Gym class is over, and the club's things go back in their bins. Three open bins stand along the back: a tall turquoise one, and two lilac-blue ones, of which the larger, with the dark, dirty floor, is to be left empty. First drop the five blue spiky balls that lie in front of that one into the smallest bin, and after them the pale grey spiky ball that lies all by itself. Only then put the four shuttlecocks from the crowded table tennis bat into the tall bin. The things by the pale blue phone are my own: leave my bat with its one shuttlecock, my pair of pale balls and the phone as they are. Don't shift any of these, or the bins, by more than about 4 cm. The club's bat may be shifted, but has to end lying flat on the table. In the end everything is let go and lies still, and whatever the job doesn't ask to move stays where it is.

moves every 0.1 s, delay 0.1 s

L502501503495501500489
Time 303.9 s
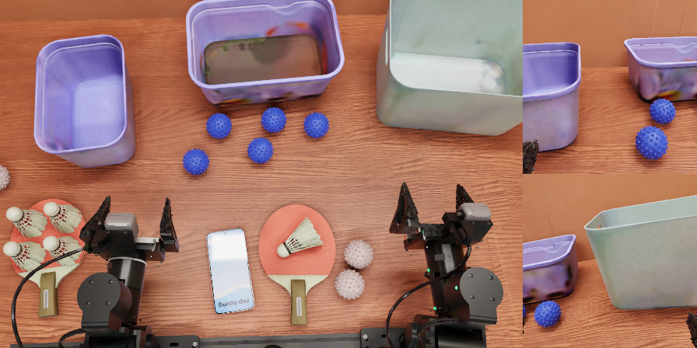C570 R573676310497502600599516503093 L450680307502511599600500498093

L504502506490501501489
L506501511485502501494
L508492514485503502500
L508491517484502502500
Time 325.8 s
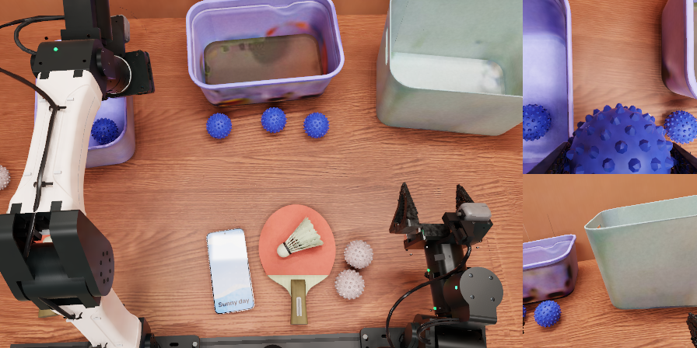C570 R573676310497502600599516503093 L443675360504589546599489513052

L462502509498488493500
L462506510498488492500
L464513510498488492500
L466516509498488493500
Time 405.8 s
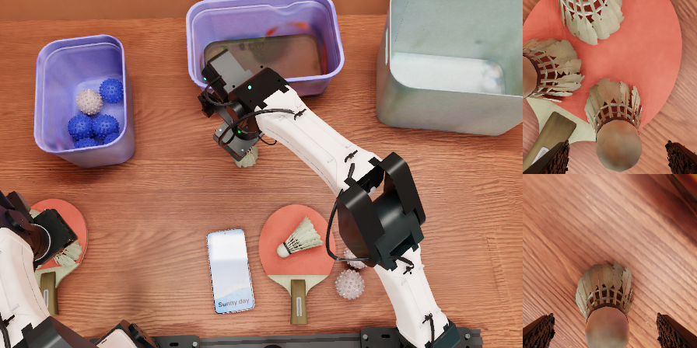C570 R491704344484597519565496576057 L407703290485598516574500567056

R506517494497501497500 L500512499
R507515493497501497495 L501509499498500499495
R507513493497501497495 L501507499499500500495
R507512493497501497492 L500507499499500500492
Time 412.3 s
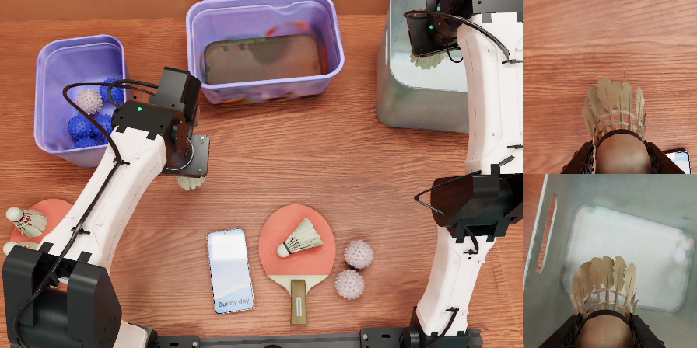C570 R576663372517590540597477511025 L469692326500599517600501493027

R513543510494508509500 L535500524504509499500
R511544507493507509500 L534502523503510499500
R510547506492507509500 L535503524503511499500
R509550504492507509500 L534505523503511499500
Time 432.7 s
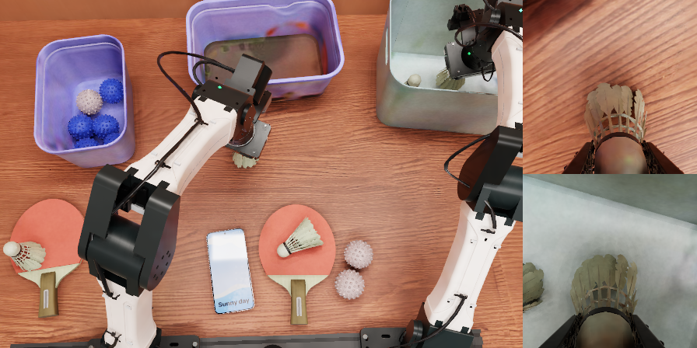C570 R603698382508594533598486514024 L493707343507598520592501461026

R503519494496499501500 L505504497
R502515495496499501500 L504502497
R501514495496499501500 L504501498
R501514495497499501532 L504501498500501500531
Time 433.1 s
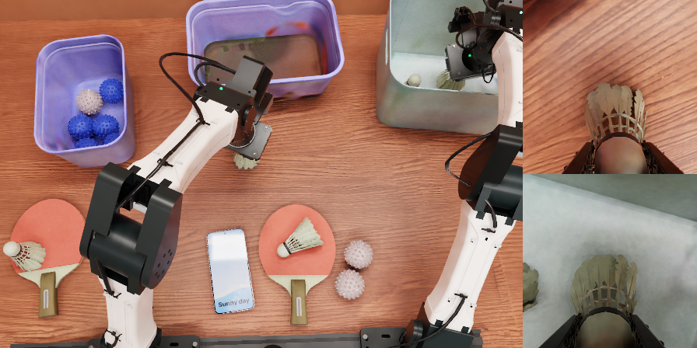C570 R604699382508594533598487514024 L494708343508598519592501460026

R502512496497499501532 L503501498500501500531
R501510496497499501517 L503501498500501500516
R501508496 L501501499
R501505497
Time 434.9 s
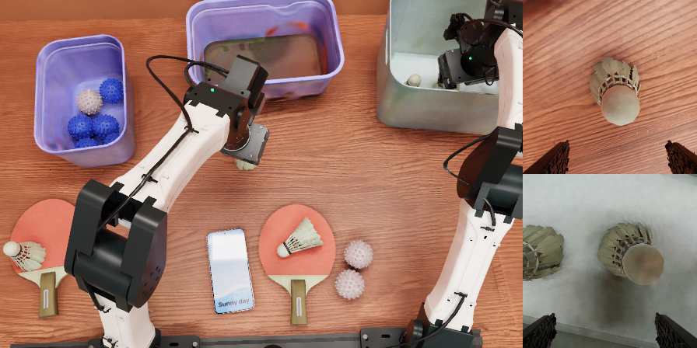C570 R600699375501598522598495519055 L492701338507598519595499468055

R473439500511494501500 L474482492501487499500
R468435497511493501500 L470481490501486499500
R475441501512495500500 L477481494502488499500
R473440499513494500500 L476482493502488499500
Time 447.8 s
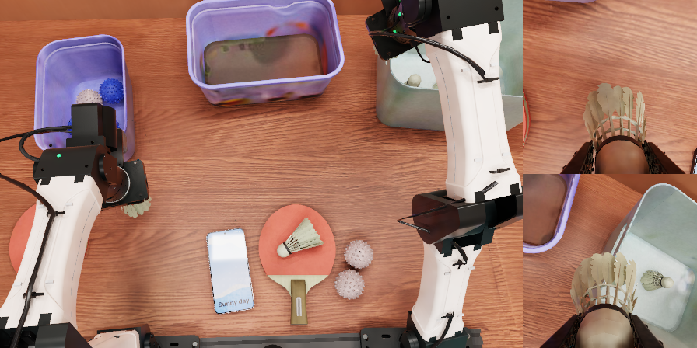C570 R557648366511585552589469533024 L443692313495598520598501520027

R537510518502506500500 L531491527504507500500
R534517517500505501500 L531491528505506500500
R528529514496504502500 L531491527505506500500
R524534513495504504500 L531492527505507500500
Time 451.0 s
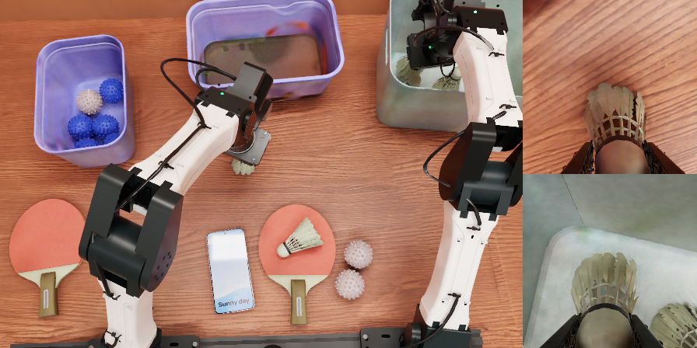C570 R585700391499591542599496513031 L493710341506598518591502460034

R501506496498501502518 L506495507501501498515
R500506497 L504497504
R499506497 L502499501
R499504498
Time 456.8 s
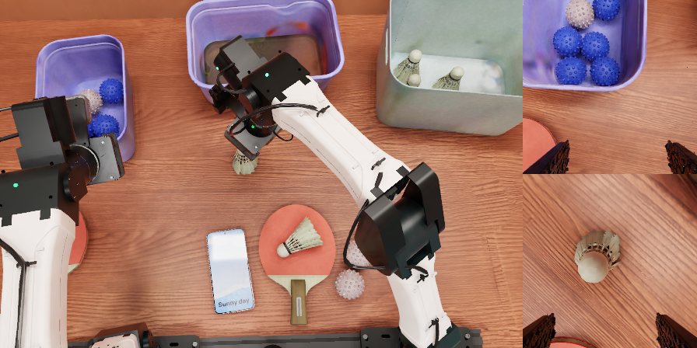C570 R498691338486598513566499575056 L434670323489583555598500520055

R497497501503500499500 L495502494
R498497500503499499500 L496502494
R498497501503499499500 L496502494
R497497500503499499500 L495502494
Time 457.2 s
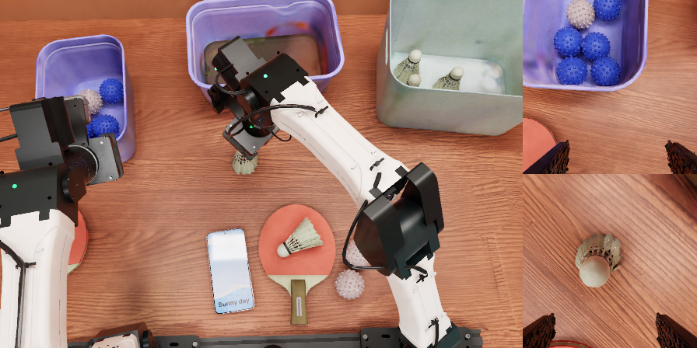C570 R497691339485598514566499575056 L434670323489583555598500520055

R498497500 L496501496
R498497500 L498501498
R500497500
R500496501
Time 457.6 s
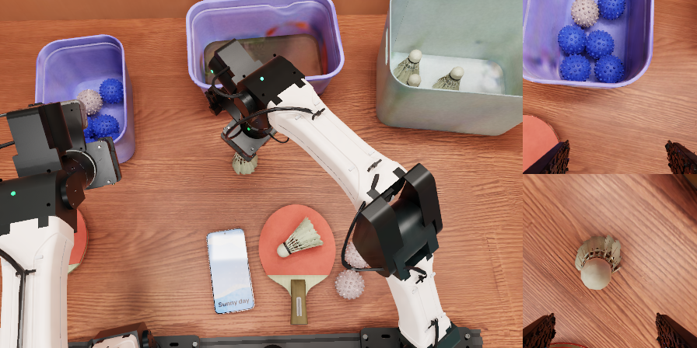C570 R497692338487598515565497576056 L433670321488582555598500521055

R500497501
R500497500
R500497500
R500497500
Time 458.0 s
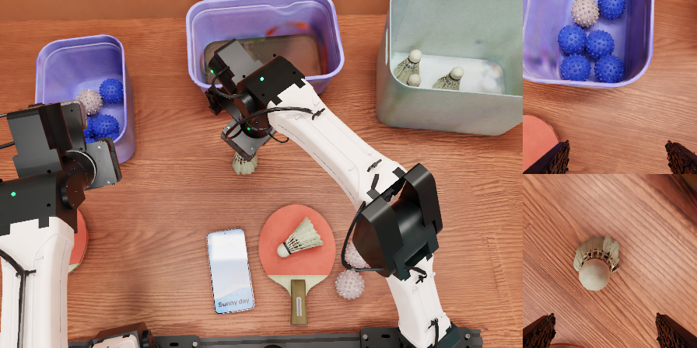C570 R497692339487598516565497576056 L433670321488582556598500521055

R500496500
R500496500
R500496500
R500496500
R500496500
R500496500
R500496500
R500497500
R500497500
R500498500
hold
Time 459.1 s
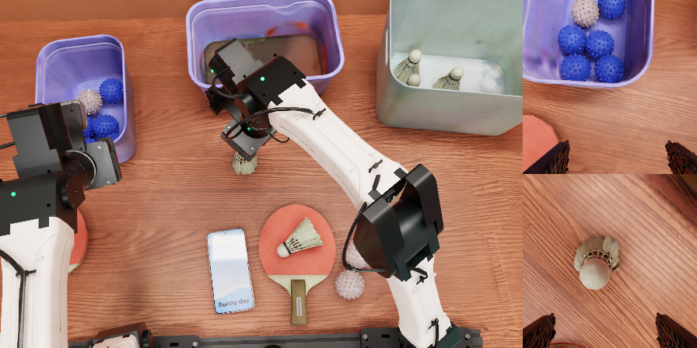C570 R497691339487598516565497576056 L433670321488582556598500521055

hold
hold
R496512498
R492523495500498500500
R494522494
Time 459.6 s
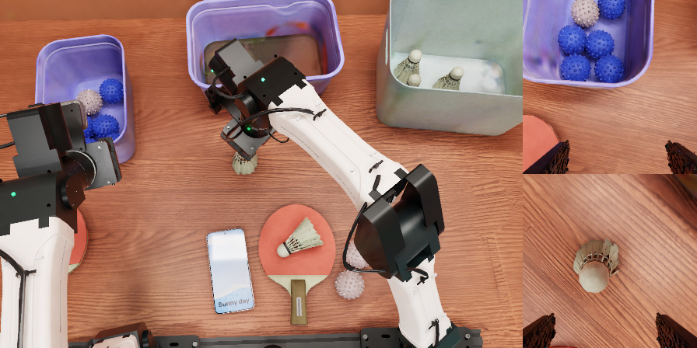C570 R496692339485597517565496576056 L433670321488582556598500521055

R495524493498498498500
R494523498
R495526499
R497523497498499498500
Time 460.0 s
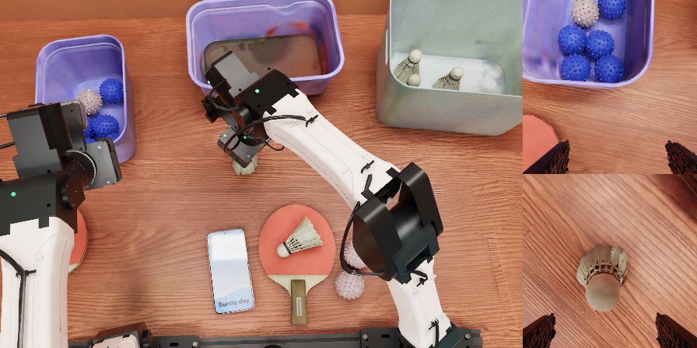C570 R494697338485597518564496577056 L433670321488582556598500521055

R498525498497499498500
R499526498497500497500
R499527499497500497500
R499529498496500497500
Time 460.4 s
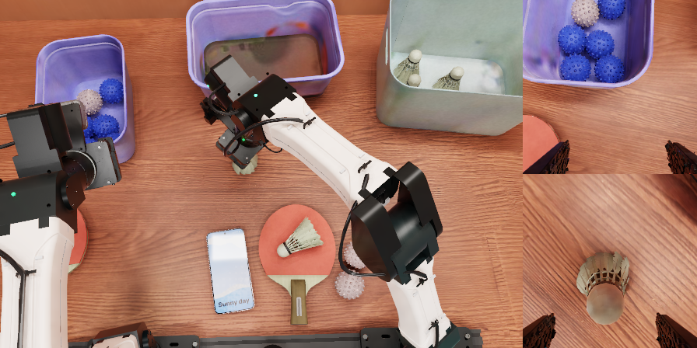C570 R493699339484597519564496577056 L433670321488582556598500521055

R499531498496500497500
R500533497496500496500
R500534497495500496500
R500532496495500496500
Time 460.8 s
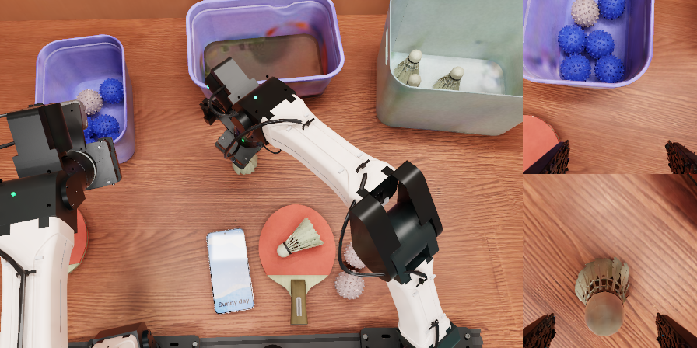C570 R493701340483596520564496577056 L433670321488582556598500521055

R500529496495500496495
R501527496495500496495
R501526496496500496492
R501525496496500496492
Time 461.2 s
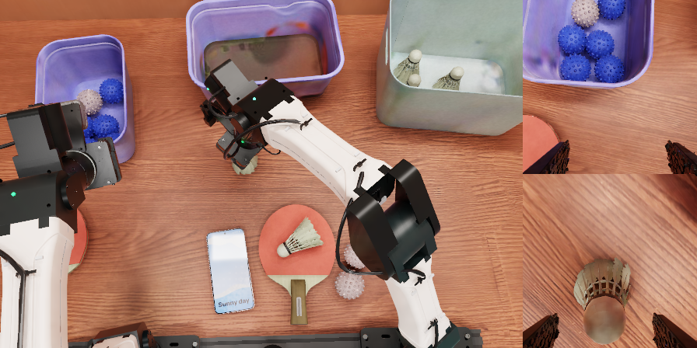C570 R493702340483597520564496577051 L433670321488582556598500521055

R501525496496500496492
R501521496496500497492
R501513498498500498492
R500504500499500499492
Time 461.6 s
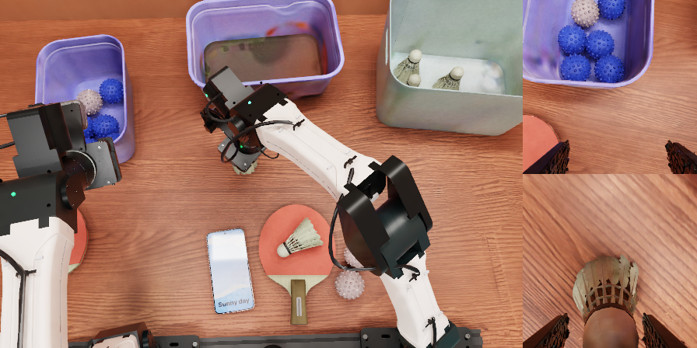C570 R493708338486598516563496577039 L433670321488582556598500521055

R500499501500500500492
R499499501500500500492
R499498501500500500492
R499498501500500500492
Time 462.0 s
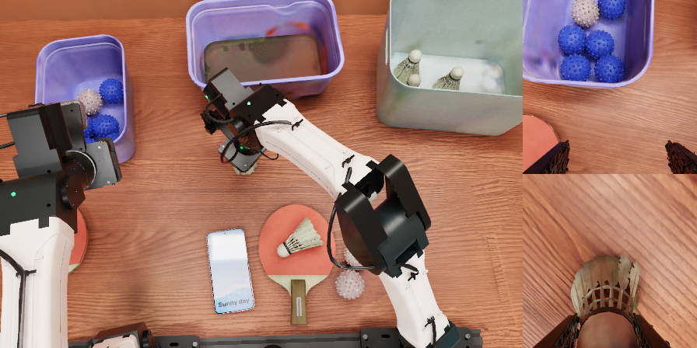C570 R493709338486598515563497577028 L433670321488582556598500521055

R499498501501500500492
R499498501501500501495
R499498501500500501495
R499498501500500500506
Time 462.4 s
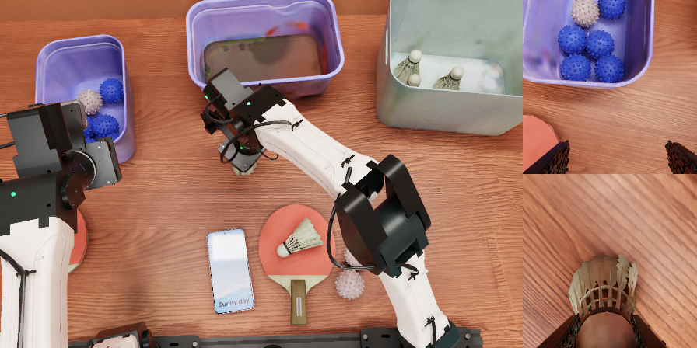C570 R493709338487598515563496577026 L433670321488582556598500521055

R499498501
R499498501
R499498501
R499498501
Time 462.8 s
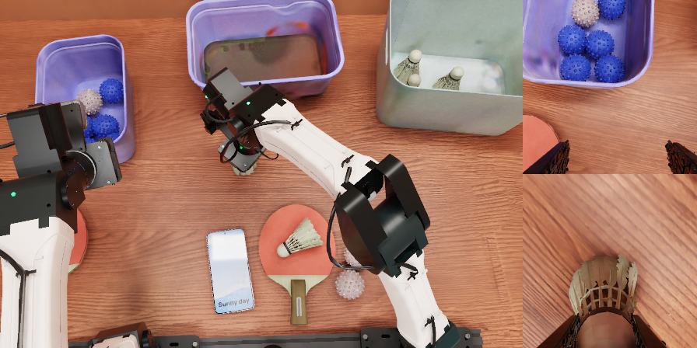C570 R493709338487598515563497577026 L433670321488582556598500521055

R499498501
hold
hold
hold
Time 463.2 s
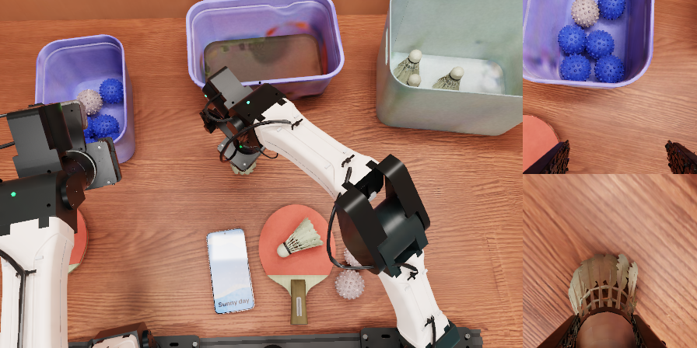C570 R493709339486598516563496577026 L433670321488582556598500521055

R506485504502503500500
R512470507503506500500
R523453514506509499500
R531439520509511500500
R541430526512513501500
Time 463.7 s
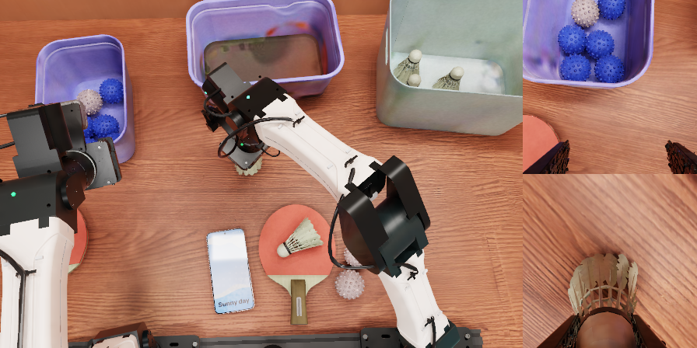C570 R495706338490599514565496576026 L433670321488582556598500521055

R532441523512510502500
R534441521512509502500
R540443518510509500500
R548438520511511499500
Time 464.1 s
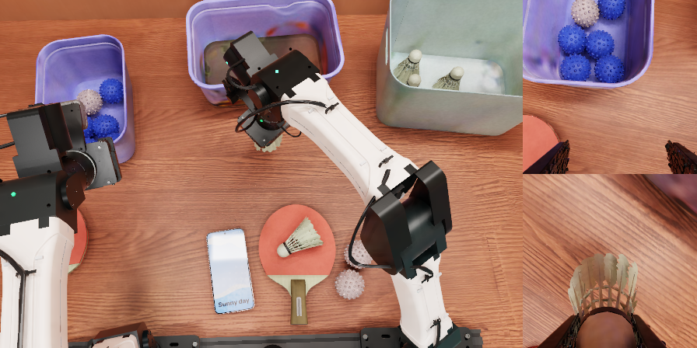C570 R506690344494597521573490568026 L433670321488582556598500521055

R554432525514512500500
R556430524515512500500
R556433521514511500500
R557436520514510499500
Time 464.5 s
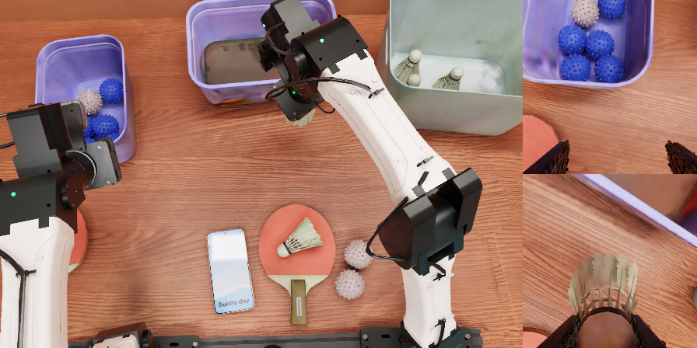C570 R519677350498596528580484558026 L433670321488582556598500521055

R557441519515510499500
R557444518515509499500
R553453513513508498500
R547457510512506498500
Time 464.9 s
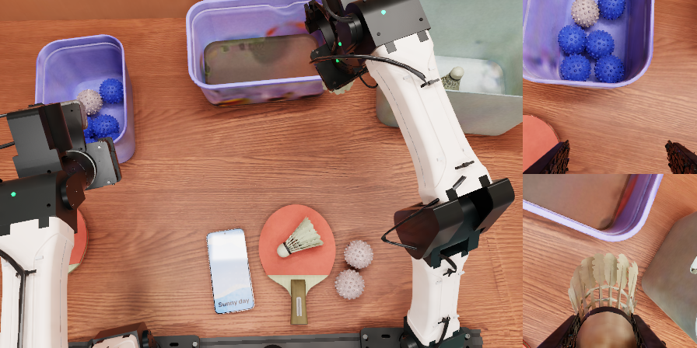C570 R537660359503592540587478544026 L433670321488582556598500521055

R544464508510506498500
R544466508510506498500
R547474508508507498500
R548481508506507497500
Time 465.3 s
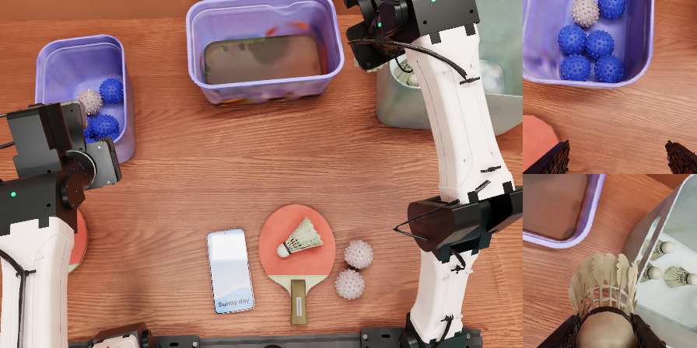C570 R550653363507588547590474534026 L433670321488582556598500521055

R548487508505507497500
R547493509503508497500
R545501509501508498500
R544508509499508498500
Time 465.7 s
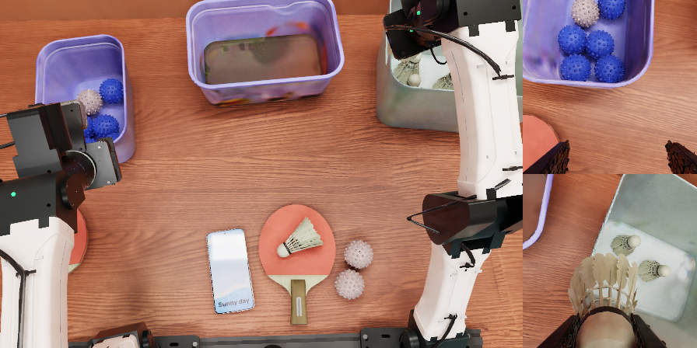C570 R564650366512586549593472525026 L433670321488582556598500521055

R543517509496507498500
R542520509496507498500
R540522508495507499500
R539523506495507499500
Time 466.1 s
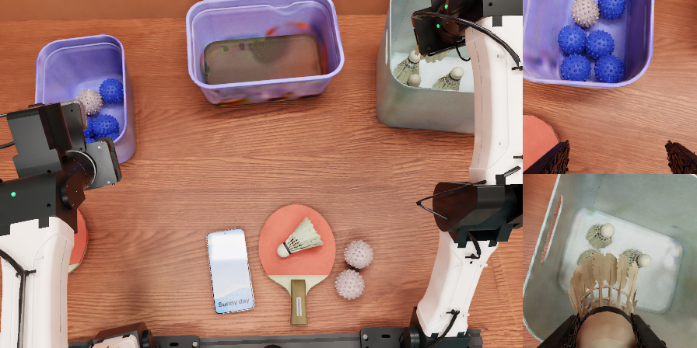C570 R577655369518588544595473517026 L433670321488582556598500521055

R537526506495507500500
R537527505495507500500
R536529504494507500500
R536535503492507500500
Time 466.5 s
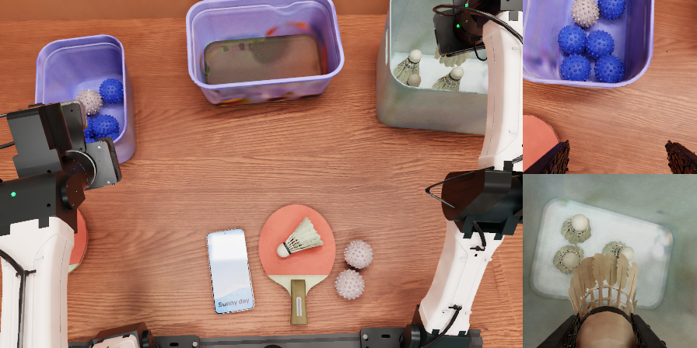C570 R586661371521589540596473510026 L433670321488582556598500521055

R535536503493506501500
R536532503495507501500
R535529502496507501500
R534534501494506502500
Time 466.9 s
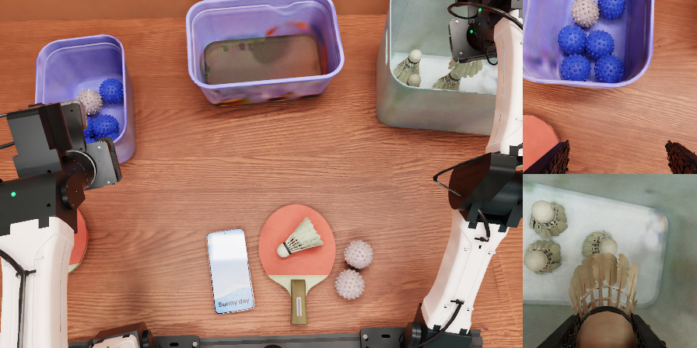C570 R597671373523592533597474504026 L433670321488582556598500521055

R532540502494506502500
R531539503496505503500
R528535502498505504500
R526538499497505505500
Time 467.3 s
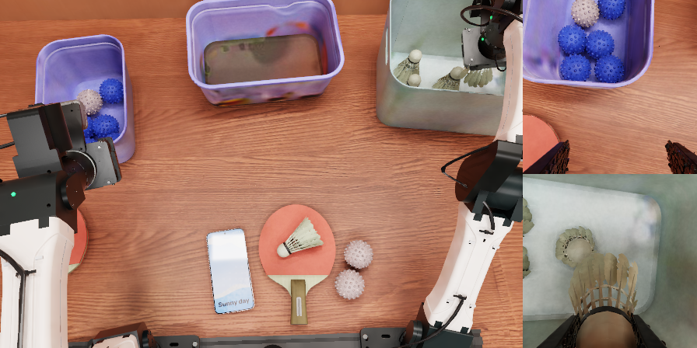C570 R608682375525593527597475497026 L433670321488582556598500521055

R522542497496504505500
R518542496496503506500
R514536495496502506500
R509525495497501505500
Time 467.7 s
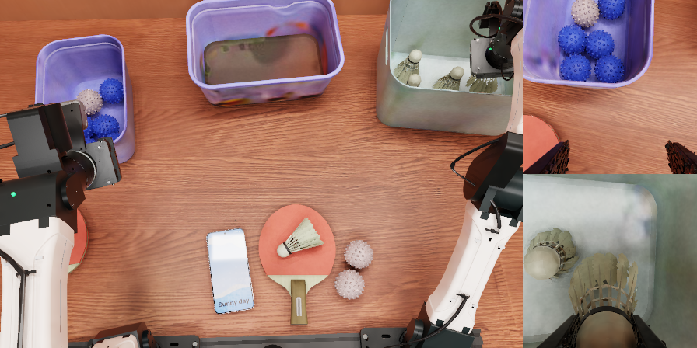C570 R615692376523594525597478492026 L433670321488582556598500521055

R508521496498501504500
R507520496499501504500
R507521495498501504500
R508520493498501504500
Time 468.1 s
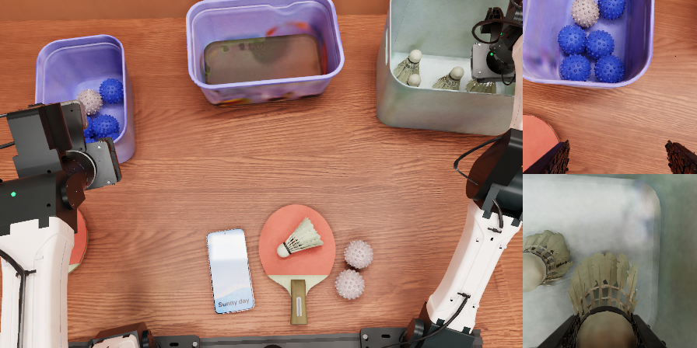C570 R617696376522594525598480491026 L433670321488582556598500521055

R508518494498501504500
R507518494498500504500
R506518494498500503500
R506519494498500503500
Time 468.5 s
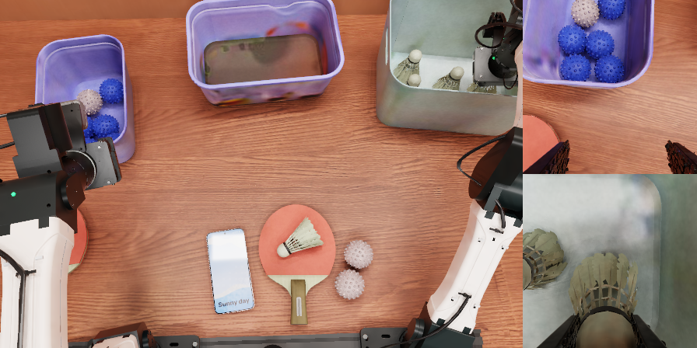C570 R619699376521595525598481490026 L433670321488582556598500521055

R504516493498500503500
R504512494498500503500
R503509494498500503500
R503508495
